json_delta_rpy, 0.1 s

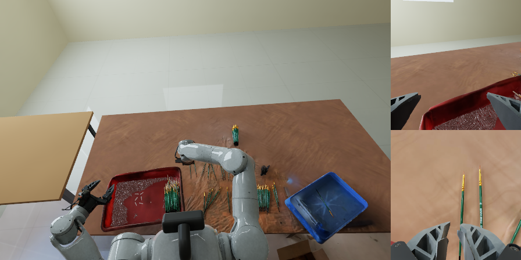R 526 -13 61, 27 2 -96, 6 -100 0, 15. L 357 409 217, 89 -35 -28, -37 -93 -1, 79. Camera -120 -42 1152, 65 -3 -76, -8 -100 -3

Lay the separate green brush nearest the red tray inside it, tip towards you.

{"right": {"position": {"x": 0.2, "y": -0.3, "z": -0.5}, "rotation": {"roll": 0.0, "pitch": 0.2, "yaw": 0.0}, "grip": 0.20}}
